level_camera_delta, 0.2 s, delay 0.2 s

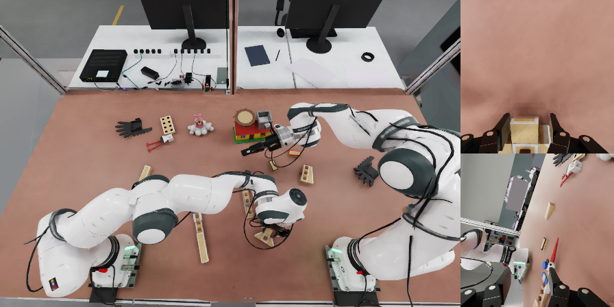R 58 848 421, -93 24 -26, 15 93 34, 51. L 181 1022 87, -14 96 -24, 86 0 -51, 51. Camera 1046, -1 90 44, 100 1 0

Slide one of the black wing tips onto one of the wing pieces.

R509501507497501496501 L495490503500500502501
